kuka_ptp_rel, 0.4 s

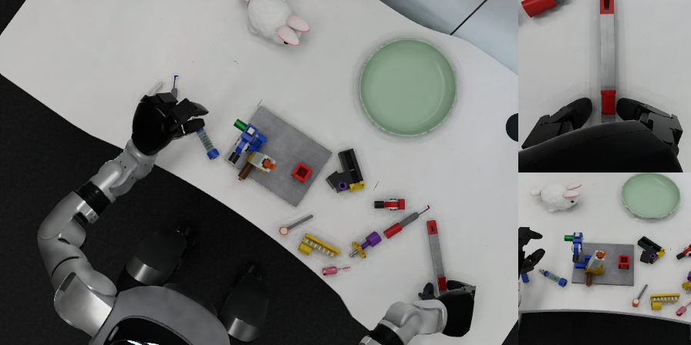R joints -32 -54 32 47 12 41 -9, 308 -403 17, 27 22 -94, 60 -80 -1, 26, tips -10 58 134, -11 93 132, -47 33 64. L joints -11 42 -24 10 27 -8 49, 359 165 149, 72 -55 -41, 48 -3 88, 29, tips 6 62 125, 8 99 131, 44 39 55. Camera 242 -26 1392, 6 4 -100, 50 -87 0

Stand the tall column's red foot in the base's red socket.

R: PTP_REL {A1 -1.59, A2 2.59, A3 0.56, A4 5.70, A5 -0.99, A6 -3.29, A7 -0.44}
R: GRIP(22.0)
L: GRIP(33.7)
